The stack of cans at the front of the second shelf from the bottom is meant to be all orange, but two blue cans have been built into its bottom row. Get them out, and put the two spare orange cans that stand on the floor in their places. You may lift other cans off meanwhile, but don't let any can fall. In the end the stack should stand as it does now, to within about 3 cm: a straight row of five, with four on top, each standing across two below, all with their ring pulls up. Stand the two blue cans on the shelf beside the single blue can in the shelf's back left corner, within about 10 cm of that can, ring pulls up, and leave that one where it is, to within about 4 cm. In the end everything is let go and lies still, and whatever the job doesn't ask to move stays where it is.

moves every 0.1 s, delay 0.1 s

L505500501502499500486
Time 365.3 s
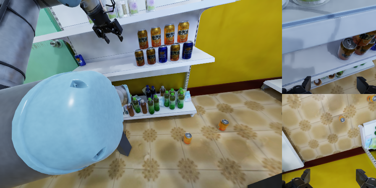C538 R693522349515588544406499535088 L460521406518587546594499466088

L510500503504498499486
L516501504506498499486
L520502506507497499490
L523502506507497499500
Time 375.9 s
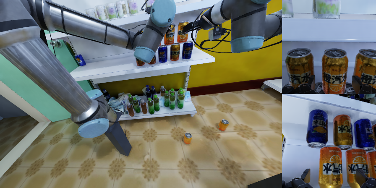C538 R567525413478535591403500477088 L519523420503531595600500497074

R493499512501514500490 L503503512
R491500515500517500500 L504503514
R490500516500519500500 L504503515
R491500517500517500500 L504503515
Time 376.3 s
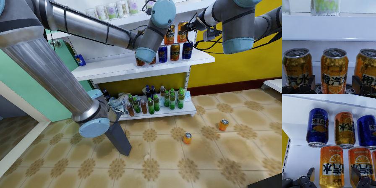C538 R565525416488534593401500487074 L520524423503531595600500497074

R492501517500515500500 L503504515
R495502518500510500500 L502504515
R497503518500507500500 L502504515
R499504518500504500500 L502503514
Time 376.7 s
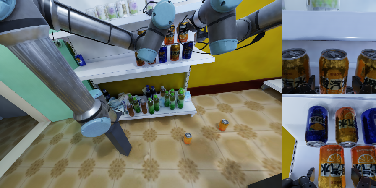C538 R564525420500534594400500500074 L520525426503531595600500497074

R499504518 L501503513
R500504517 L501502512
R501504516 L501502511
R501504515 L501502510
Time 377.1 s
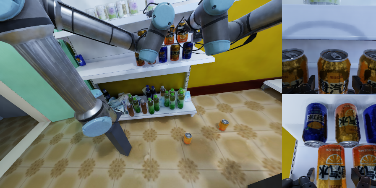C538 R563526424502534594400500502074 L521526429503531595600500497074

R501503513 L501502509
R501502512 L501502509
R501502511 L501501508
R500502510 L501501507
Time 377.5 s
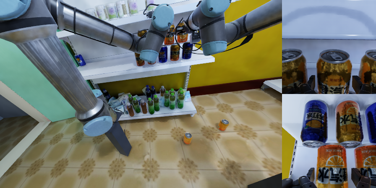C538 R563527427502534594400500503074 L521527432503531595600500497074

R500501509 L501501506
R500501508 L501501506
R501501508 L500501505
R501501507 L500501505
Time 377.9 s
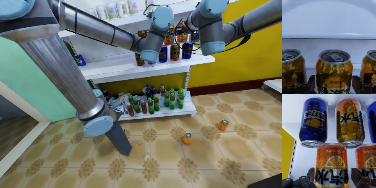C538 R563528429502534594400500503074 L521527433503531595600500497074

R501501506 L500500504
R501500505 L500500503
R501500505 L501500503
R500500505 L501500503
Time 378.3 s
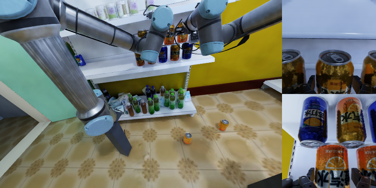C538 R563528431502534594400500503074 L521527434503531595600500497074

R500500505 L501500503
R500500505 L501500503
R501500505 L500500503
R501500505 L500500503
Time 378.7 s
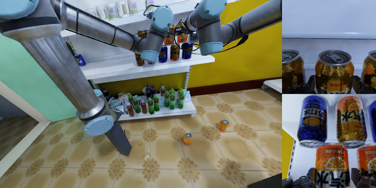C538 R563528432502534594400500503074 L521527435503531595600500497074

R501500505 L500500503
R501500505 L500501503
R501500505 L501501503
R501500504 L501501503
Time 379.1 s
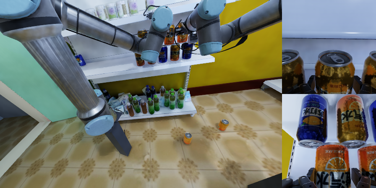C538 R563529433502534594400500503074 L521528435503531595600500497074

R500500503 L501500502
R500500502
hold
hold
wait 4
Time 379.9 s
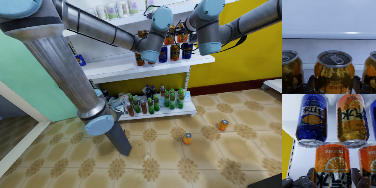C538 R563529433502534594400500503074 L521528436503531595600500497074

R500500500500500500460 L499500500500500500460
R500500500500500500460 L499500500500500500460
R500500500500500500460 L499500500500500500460
hold
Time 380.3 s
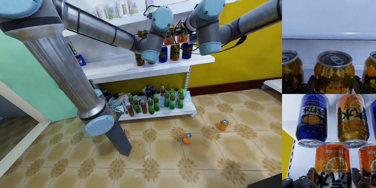C538 R563529433502534594400500503070 L521528436503531595600500497070

R500500500500500500460 L500500500500500500460
R500500500500500500460 L500500500500500500460
R500495500500500500460 L500495500500500500460
R500490500 L500490500
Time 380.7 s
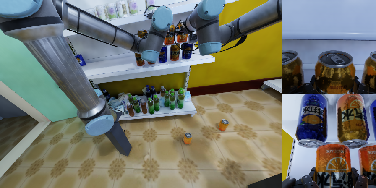C538 R563529433502534594400500503067 L521528436503531595600500497067

R500490500 L500490500
R500490500 L500491500
R501492499 L500494500
R501495499 L500496500
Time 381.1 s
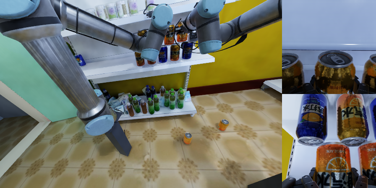C538 R563527434502535594400500503067 L521526436503532595600500497067

R501496499 L500497500
R500497500 L500498500
R500497500
hold
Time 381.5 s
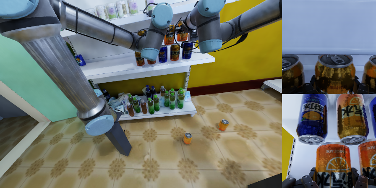C538 R563527433502535594400500503067 L521525436503532595600500497067

hold
hold
hold
hold
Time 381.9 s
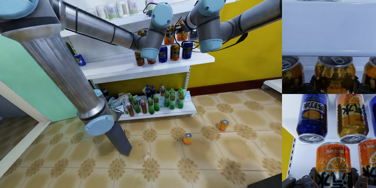C538 R563526434502534594400500503067 L521525436503531595600500497067

hold
R503501500 L500500494
R507501500 L500500488
R510501500500499500490 L500500482
R513501500 L500501478
R514501500500498500490 L499501476
R514501500 L499501475
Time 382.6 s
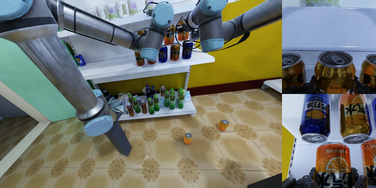C538 R565526434502534594400500502067 L521525433503531595600500497067

R514501500500498500490 L499501475
R514501500 L499501475
R514501500500498500490 L499501475
R514500500 L499501475
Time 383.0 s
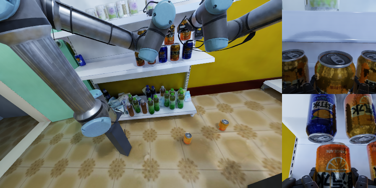C538 R569526434500534594400500501067 L521525427503531595600500497067

R514500500500498500490 L498501476
R514500500 L496502476
R514501500500498500490 L492503478
R514501500 L489503479500499500490
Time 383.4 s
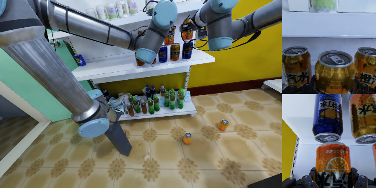C538 R572526434499534594400500499067 L520525421503531595600500497067

R514501500500498500490 L484504483
R514501500 L481505487500498500490
R514501500500498500490 L478505492
R514501500 L477506495500497500490
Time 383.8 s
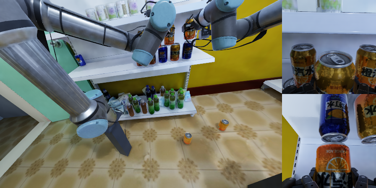C538 R575526434498534594400500498067 L517525417502531595600500498067

R514500500500498500490 L476506498500497500490
R514500501 L475506500500497500490
R514500501500498500490 L475506501500497500490
R514501500 L474506501500497500490
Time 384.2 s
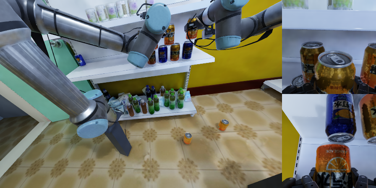C538 R579526434496534594400500496067 L512527416500531595600500500067

R515501500500498500490 L474506501500497500490
R514501500 L475506501500497500490
R514501500500498500490 L475506501500497500490
R514501501500497500490 L476506501500497500490
